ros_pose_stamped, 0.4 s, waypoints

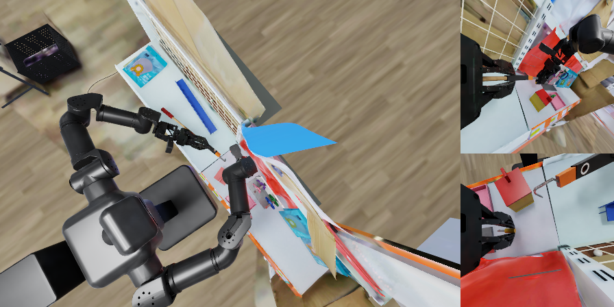R 500 -55 44, 0 1 -100, 99 -11 0, 14. L 404 160 119, 59 -73 -35, -68 -21 -71, 16. Camera 418 -52 1194, 6 10 -99, 84 -55 0
right_pose: {position: {x: 0.5002, y: -0.0546, z: 0.0437}, orientation: {x: -0.744, y: -0.668, z: -0.004, w: 0.006}}
right_gripper: {position: 0.0144}
left_pose: {position: {x: 0.4039, y: 0.1596, z: 0.1191}, orientation: {x: 0.530, y: -0.629, z: 0.568, w: 0.009}}
left_gripper: {position: 0.0161}

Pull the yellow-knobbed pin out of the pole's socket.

right_pose: {position: {x: 0.5004, y: -0.0560, z: 0.0305}, orientation: {x: -0.739, y: -0.673, z: -0.001, w: 0.004}}
right_gripper: {position: 0.0000}
left_pose: {position: {x: 0.4039, y: 0.1595, z: 0.1193}, orientation: {x: 0.529, y: -0.629, z: 0.569, w: 0.010}}
left_gripper: {position: 0.0000}
